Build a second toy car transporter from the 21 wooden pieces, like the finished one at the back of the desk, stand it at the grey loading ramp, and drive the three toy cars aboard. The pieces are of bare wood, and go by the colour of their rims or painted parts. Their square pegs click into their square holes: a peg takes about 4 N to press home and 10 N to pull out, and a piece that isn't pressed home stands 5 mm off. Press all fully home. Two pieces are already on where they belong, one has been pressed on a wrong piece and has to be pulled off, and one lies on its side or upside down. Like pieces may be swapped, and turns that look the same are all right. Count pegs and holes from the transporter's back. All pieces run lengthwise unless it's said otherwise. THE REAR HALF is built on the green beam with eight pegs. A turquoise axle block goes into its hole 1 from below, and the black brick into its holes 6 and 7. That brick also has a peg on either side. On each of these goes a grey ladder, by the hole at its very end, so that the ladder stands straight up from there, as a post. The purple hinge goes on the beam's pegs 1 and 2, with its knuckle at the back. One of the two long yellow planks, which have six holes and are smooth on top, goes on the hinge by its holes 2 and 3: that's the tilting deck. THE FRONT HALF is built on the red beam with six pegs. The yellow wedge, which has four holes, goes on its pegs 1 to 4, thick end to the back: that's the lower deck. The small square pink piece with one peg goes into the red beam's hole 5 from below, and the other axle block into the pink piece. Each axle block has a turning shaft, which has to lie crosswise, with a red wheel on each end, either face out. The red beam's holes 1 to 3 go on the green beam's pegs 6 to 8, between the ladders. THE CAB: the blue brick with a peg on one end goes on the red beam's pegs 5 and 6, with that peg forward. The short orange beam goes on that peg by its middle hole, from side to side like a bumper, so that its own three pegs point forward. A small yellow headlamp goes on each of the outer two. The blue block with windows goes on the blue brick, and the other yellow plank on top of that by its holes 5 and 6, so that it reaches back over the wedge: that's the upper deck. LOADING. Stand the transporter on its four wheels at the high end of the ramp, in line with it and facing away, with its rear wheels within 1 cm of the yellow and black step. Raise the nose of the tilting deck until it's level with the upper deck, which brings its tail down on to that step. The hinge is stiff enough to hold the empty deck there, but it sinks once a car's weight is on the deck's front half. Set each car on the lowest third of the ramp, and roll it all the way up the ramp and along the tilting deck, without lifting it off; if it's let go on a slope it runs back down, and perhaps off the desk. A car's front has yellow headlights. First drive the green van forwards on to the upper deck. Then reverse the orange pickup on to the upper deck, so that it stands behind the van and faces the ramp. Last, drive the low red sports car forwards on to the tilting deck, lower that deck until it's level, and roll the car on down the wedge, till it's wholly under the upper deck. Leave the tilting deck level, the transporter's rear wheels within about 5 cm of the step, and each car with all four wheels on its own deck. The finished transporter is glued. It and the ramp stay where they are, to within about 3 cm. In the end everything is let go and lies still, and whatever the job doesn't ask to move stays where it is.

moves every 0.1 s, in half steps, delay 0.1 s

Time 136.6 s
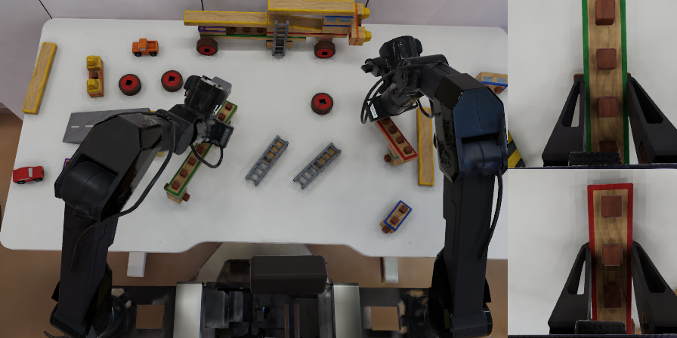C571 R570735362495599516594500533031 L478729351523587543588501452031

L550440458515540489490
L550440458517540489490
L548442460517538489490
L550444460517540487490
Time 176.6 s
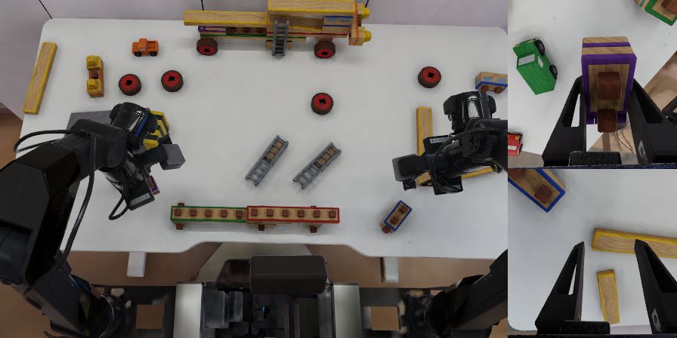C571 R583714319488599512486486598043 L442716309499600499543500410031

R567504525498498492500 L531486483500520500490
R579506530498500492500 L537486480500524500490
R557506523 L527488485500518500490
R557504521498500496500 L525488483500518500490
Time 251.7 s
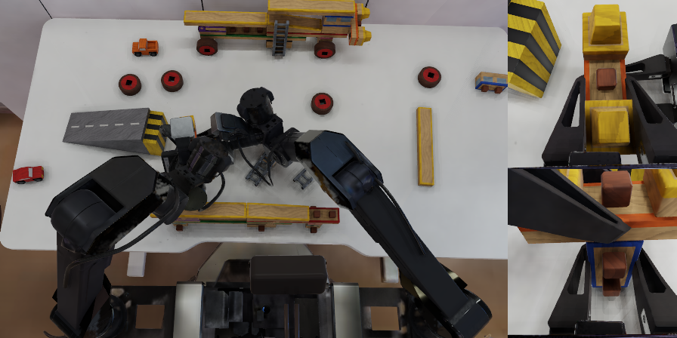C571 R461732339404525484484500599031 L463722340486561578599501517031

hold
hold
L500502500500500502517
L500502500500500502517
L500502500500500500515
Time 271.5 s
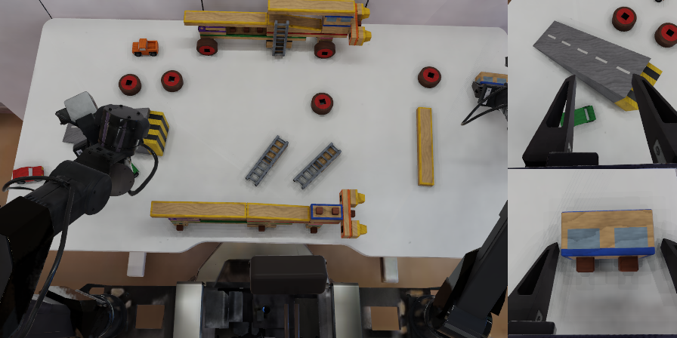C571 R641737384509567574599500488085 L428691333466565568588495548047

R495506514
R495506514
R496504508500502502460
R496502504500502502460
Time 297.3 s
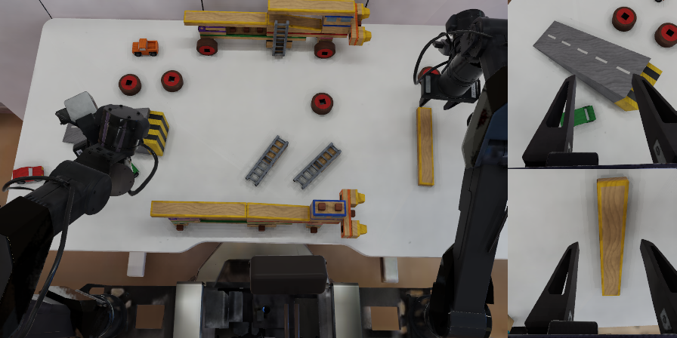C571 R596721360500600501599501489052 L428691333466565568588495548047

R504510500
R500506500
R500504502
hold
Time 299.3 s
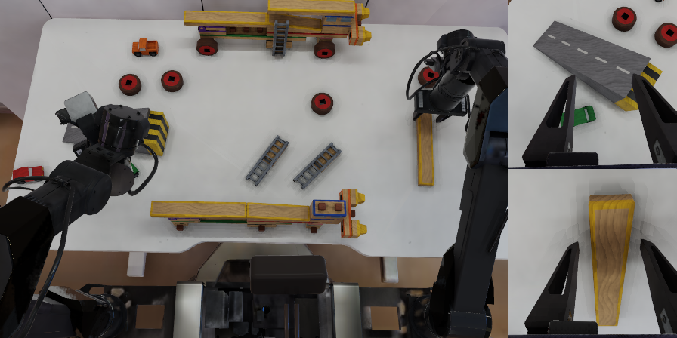C571 R598735359499600499600501491052 L428691333466565568588495548047

R500514500
R500516500
R500514498
R500514498
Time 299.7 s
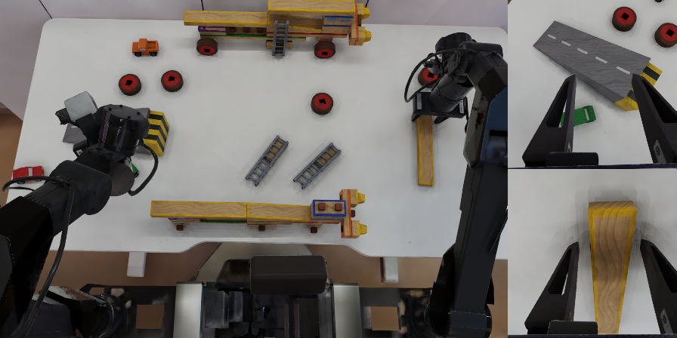C571 R598737359499600500600501491052 L428691333466565568588495548047

R500512498
R500508498500500500460
R500504498500500500460
R500502500500500500461
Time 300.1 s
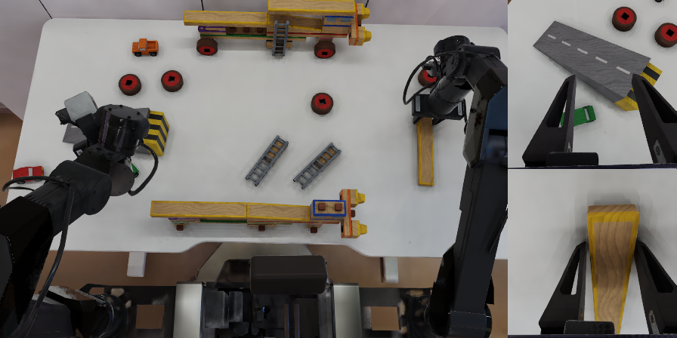C571 R598739359499600499600501491035 L428691333466565568588495548047

R500500500500500500470
R500500500500500500470
R500500500500500500470
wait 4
R500470500
R496440498500502500490
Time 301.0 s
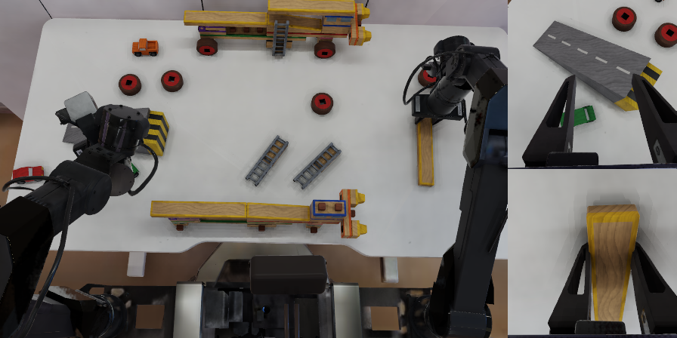C571 R598739359499600499600501491031 L428691333466565568588495548047

R479412483502514500490
R461398472504526498490
R442398455504530498490
R432408449502532500490
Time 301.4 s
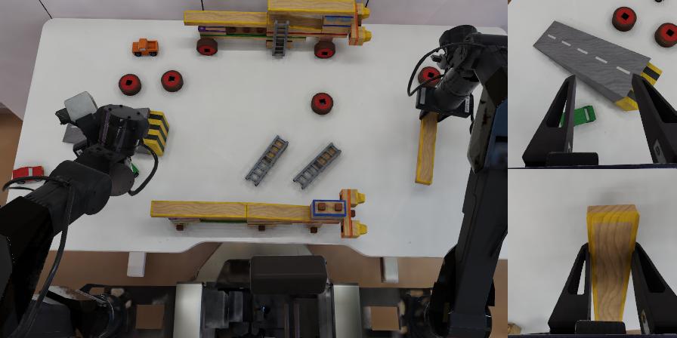C571 R594725355500600499597500477031 L428691333466565568588495548047

R432418443500532500490
R436424445502532500490
R434432443502534500490
R435436441502534498490
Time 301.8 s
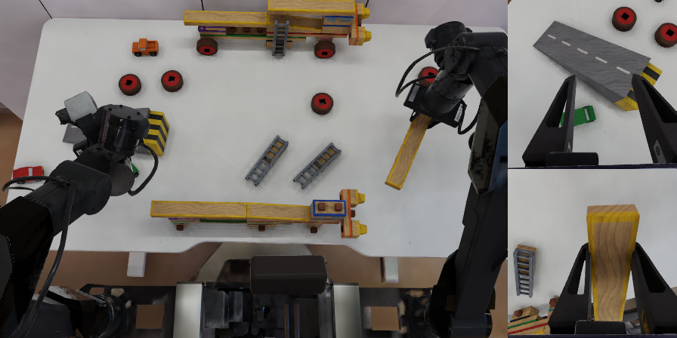C571 R582710344500600499588500452031 L428691333466565568588495548047

R438446445500530500490
R442452449500526500490
R458466462500520500490
R454470460502520500490
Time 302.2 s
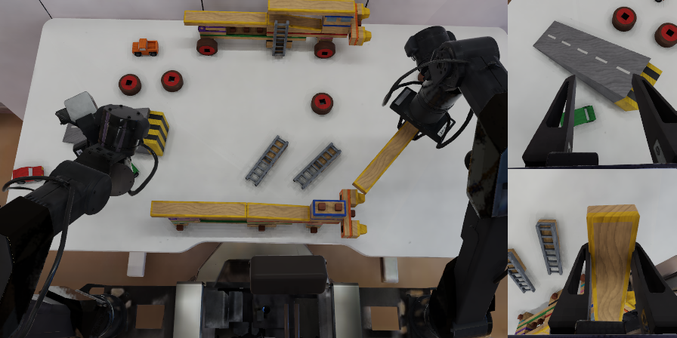C571 R572700335500600499574500433031 L428691333466565568588495548047

R450470454502526500490
R456472460500518500490
R456474460500518500490
R452478456500528500490
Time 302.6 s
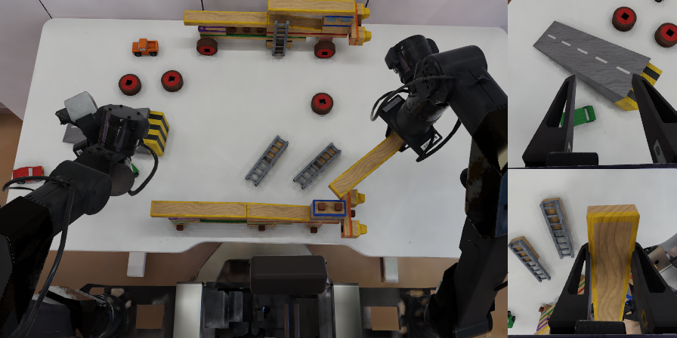C571 R564695327500600500561500421031 L428691333466565568588495548047

R458482464502518500490
R458482458502518500490
R450484452500528500490
R460488462500516500490
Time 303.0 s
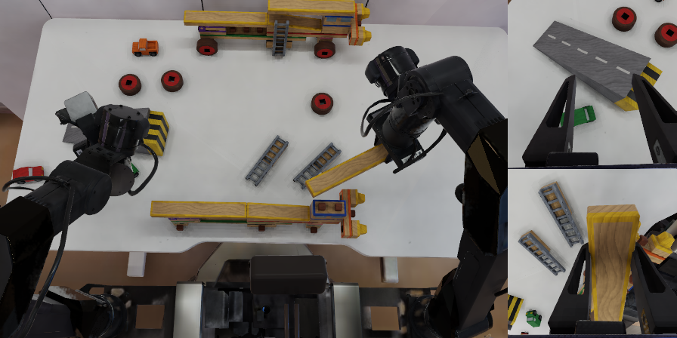C571 R556693320500600500544500410031 L428691333466565568588495548047

R458490460502516500490
R452494454502530500490
R458494460502516502490
R460498462500516502490
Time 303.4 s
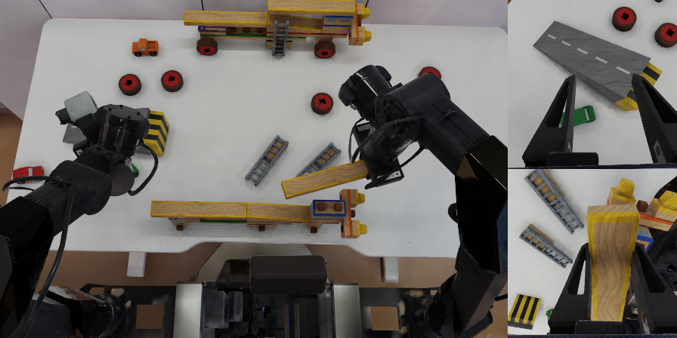C571 R547691312500600500528500404031 L428691333466565568588495548047

R454502456500528500490
R460502462500516500490
R465506466502512502490
R469510471502518502490
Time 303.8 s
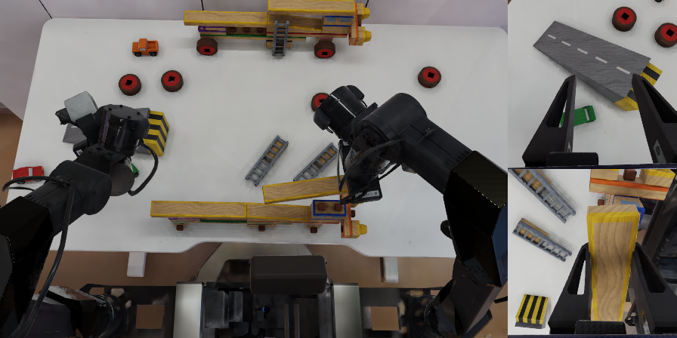C571 R540692306500600500512500401031 L428691333466565568588495548047

R467512467500514500490
R473510473500510500490
R483506483
R490510490500502500490
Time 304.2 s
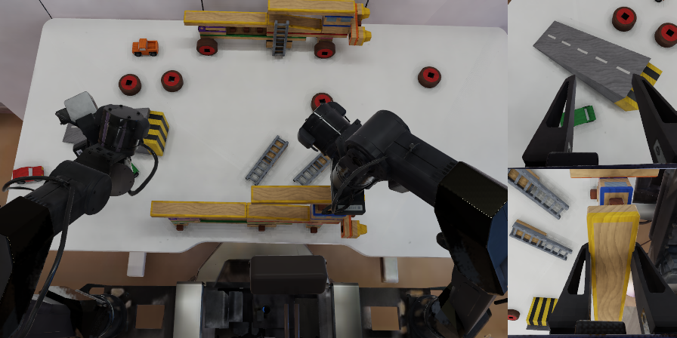C571 R535694301499600500501500400031 L428691333466565568588495548047

R494514494
R496516494
R496514494500502500490
R496514494
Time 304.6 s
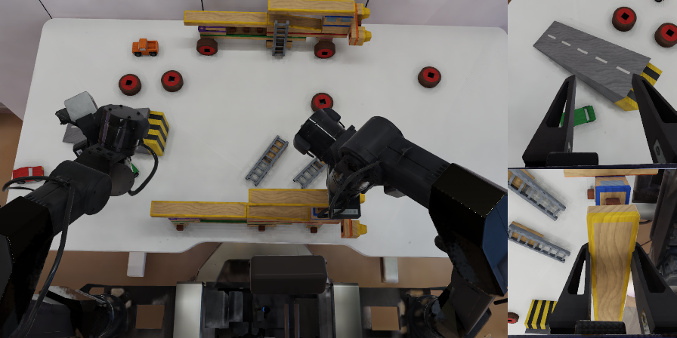C571 R534697300499600500500500400031 L428691333466565568588495548047

R494514494
R496510494
R496504496
R498500496
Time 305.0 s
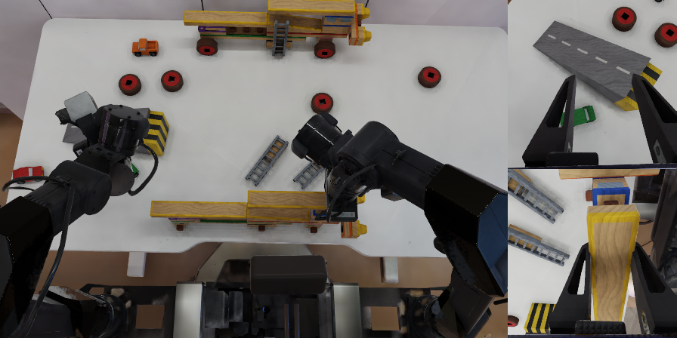C571 R534700300499600499499499400031 L428691333466565568588495548047

R498500498
hold
R498498498
R498498498
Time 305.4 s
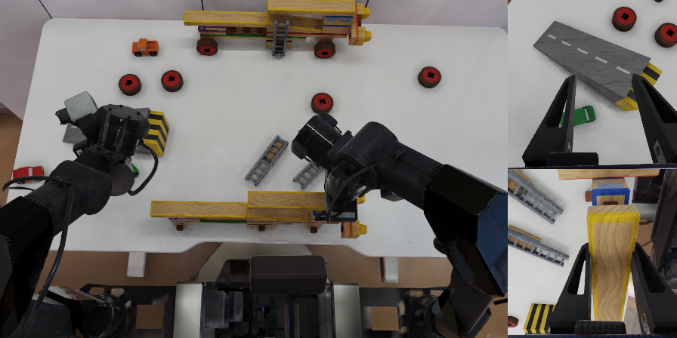C571 R534700300499600499499499400031 L428691333466565568588495548047

hold
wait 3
R500510500
R500518498502502500490
R502522498
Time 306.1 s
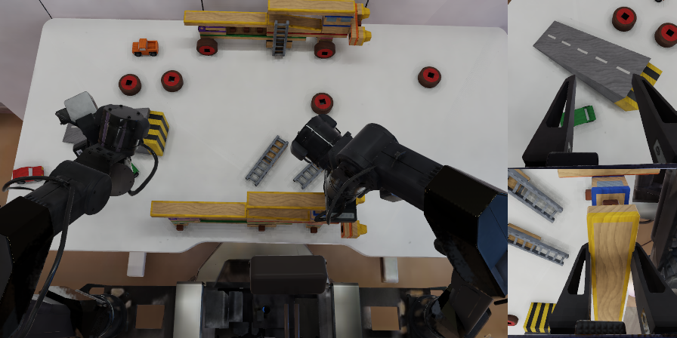C571 R533701300499600500499500400031 L428691333466565568588495548047

R504518498
R502512498
R502510500
R502510500
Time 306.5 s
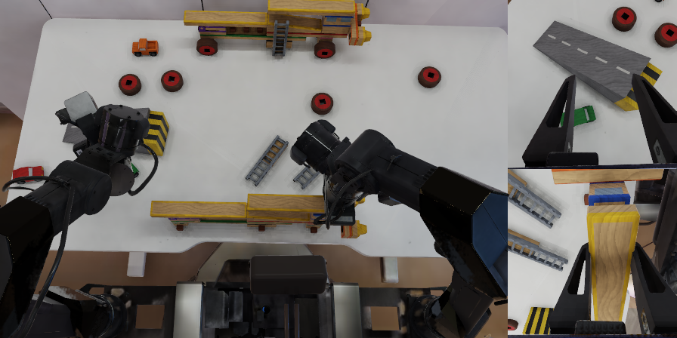C571 R534704299499600500498500400031 L428691333466565568588495548047

R502514500
R502514500
R502510500
R502508500
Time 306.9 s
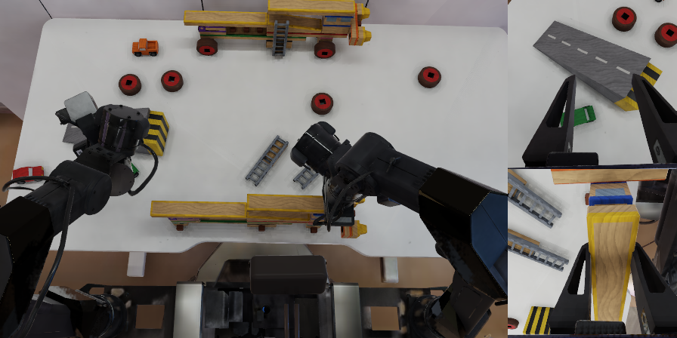C571 R533705299498600501499501400031 L428691333466565568588495548047

R502506500
R502504500
R504504500
R502504500
R502504500
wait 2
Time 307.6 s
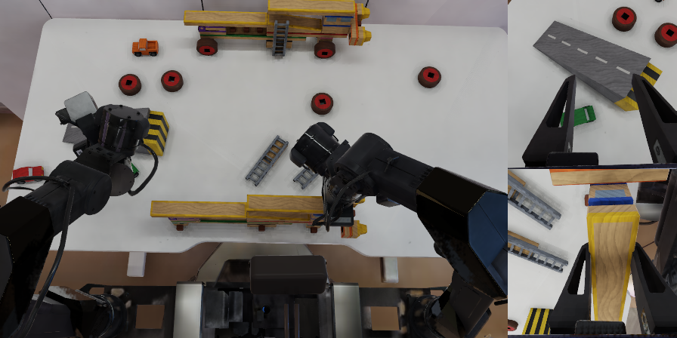C571 R533706299498600501499501400031 L428691333466565568588495548047

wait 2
R504508498
R504514496496500498490
R506518494496500496490
R508522494494500494490
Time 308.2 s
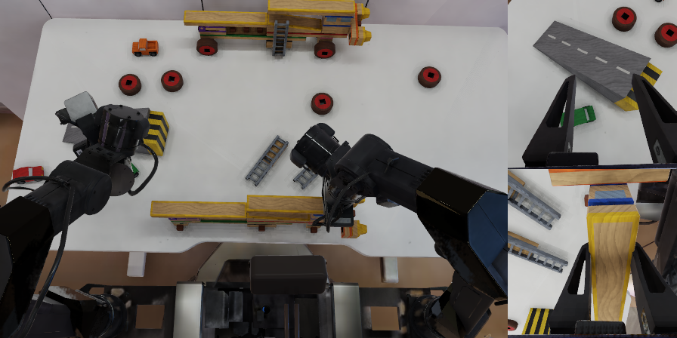C571 R533706299498600501499501400031 L428691333466565568588495548047

R506520494494500494490
R506518494496500500490
R506516494500500506490
R506512494496502504490
